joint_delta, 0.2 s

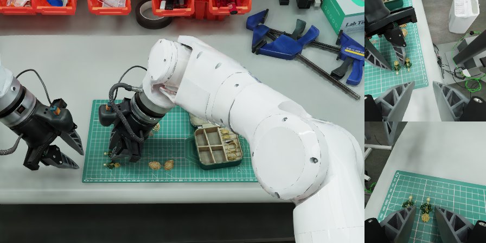R joints -162 93 128 -48 90 7 59, 512 123 16, -8 52 -85, 99 14 -1, 26. L joints -39 -50 58 -72 -65 -10 -75, 457 191 82, -12 -45 -88, -97 26 0, 26. Camera 2 0 850, 57 -3 -82, -4 -100 0

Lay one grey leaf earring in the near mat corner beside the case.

R498501500505501501503505 L499499503500498498501499
